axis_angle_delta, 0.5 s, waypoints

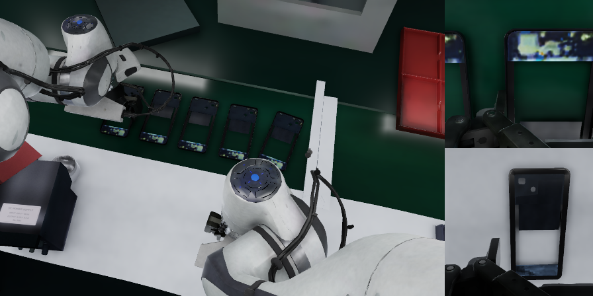R 296 -17 100, 0 1 -100, 9 100 1, 88. L 587 372 1, 0 -2 -100, -1 100 -2, 77. Camera 75 -27 947, 45 10 -89, 22 -97 0

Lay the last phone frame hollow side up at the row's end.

right position: 0.2 0.2 -6.3; rotation: -0.41 0.17 0.90 0.4; gripper: 8.8
left position: -0.1 -1.1 3.1; rotation: -0.58 -0.07 0.81 2.9; gripper: 8.8
